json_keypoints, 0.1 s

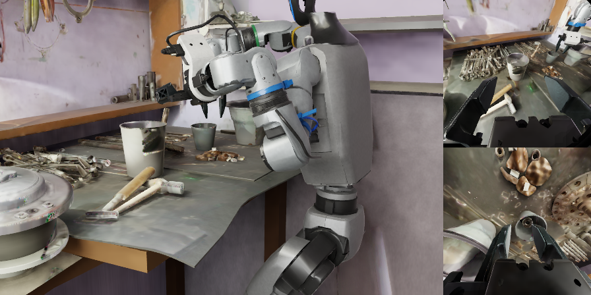R 329 -84 102, -2 -1 -100, 70 71 -2, 35. L 166 269 191, 88 -39 -27, -39 -92 7, 82. Camera -367 951 272, 53 -82 -21, -84 -54 -1
{"right": {"points": [331.3, -83.3, 222.2, 309.6, -103.9, 102.8, 348.4, -64.8, 101.7]}, "left": {"points": [60.1, 316.0, 223.6, 145.8, 222.3, 194.2, 185.3, 315.7, 187.4]}}

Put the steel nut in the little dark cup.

{"right": {"points": [309.2, -70.5, 222.7, 297.5, -95.7, 102.8, 318.6, -45.4, 102.6]}, "left": {"points": [60.1, 316.0, 223.7, 145.7, 222.2, 194.2, 185.3, 315.8, 187.5]}}
